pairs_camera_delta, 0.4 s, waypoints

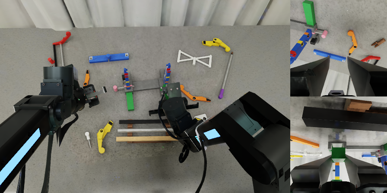R 90 9 765, -11 -46 88, -99 13 -6, 24. L -181 3 636, 8 -11 99, -95 30 11, 30. Camera 761, 0 -38 -93

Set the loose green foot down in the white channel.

R: position x=+5 y=+5 z=+5 rotation rx=-1.3 ry=+0.8 rz=+0.6 grip=-24 | L: position x=-24 y=+3 z=+7 rotation rx=+8.9 ry=-6.0 rz=+7.6 grip=-1
